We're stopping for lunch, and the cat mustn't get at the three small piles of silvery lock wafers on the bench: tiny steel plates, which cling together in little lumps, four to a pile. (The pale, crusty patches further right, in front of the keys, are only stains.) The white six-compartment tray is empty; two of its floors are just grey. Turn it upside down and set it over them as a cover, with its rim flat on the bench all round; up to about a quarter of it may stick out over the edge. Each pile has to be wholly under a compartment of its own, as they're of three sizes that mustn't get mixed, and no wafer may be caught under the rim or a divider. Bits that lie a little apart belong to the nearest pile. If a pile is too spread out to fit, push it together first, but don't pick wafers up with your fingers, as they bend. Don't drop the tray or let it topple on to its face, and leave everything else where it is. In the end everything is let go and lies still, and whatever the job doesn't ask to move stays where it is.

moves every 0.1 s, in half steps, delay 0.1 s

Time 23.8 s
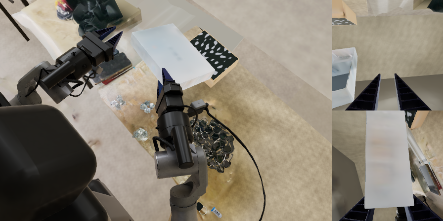C570 R499685347491524597473593474046e509698220 L463693396562521575423497564029e365700308

R474530474504500498490 L493488512500498503500
R468538467505500497490e452522451 L489484517500496503500
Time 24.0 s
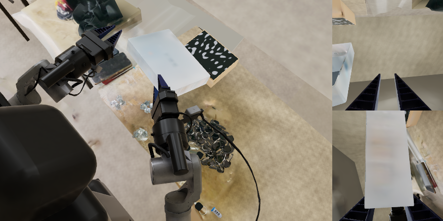C570 R496688345491524597473593474046e507700217 L463693396562521576423497564029e365700309

R456556460501498498490 L488478518502496504500
R470530476 L491486511
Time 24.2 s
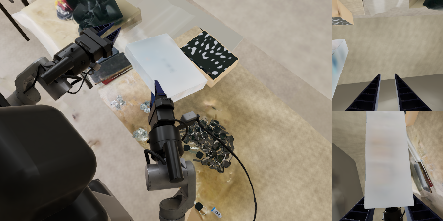C570 R494691342491522597475594476046e502702212 L462691398561522576422496563029e365700310

R472528475504500498490 L490484513
R468536467507500495490 L486480517502498504500
